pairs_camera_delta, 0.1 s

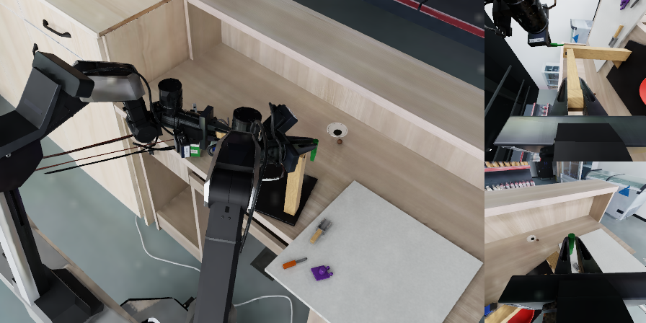R 150 -39 1071, 91 -15 39, 38 67 -63, 11. L -24 -61 1187, 92 30 -24, -5 71 70, 18. Camera 1073, 0 -66 -75

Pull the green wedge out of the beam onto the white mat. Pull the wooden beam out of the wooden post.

R: position x=+16 y=+32 z=-9 rotation rx=-6.4 ry=-6.1 rz=+0.8 grip=-11 | L: position x=-10 y=-3 z=-7 rotation rx=-7.0 ry=-1.9 rz=+4.3 grip=-18
